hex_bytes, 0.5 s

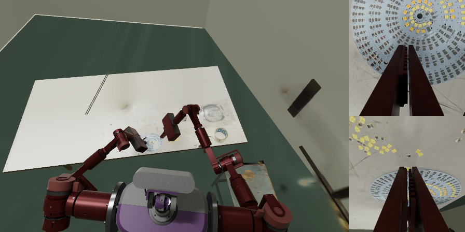R -47 1148 607, -48 87 -13, 30 2 -96, 1. L -162 1154 560, 36 90 25, 57 0 -82, 0. Camera 1171, 2 83 56, 100 -3 0

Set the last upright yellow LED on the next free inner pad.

6E59B38AF5267F031DFFF800800800800800800FFF
